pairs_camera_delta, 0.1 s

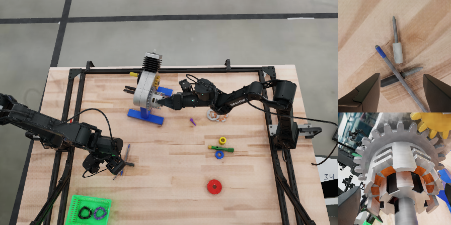R -28 -45 992, -99 2 16, 16 -12 98, 78. L -220 199 987, 25 56 79, -69 -46 55, 39. Camera 1053, -3 -38 -92

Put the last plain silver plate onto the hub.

R: position x=+1 y=+0 z=-1 rotation rx=+0.2 ry=-0.1 rz=+0.0 grip=-1 | L: position x=+0 y=+0 z=+0 rotation rx=+0.0 ry=+0.0 rz=+0.0
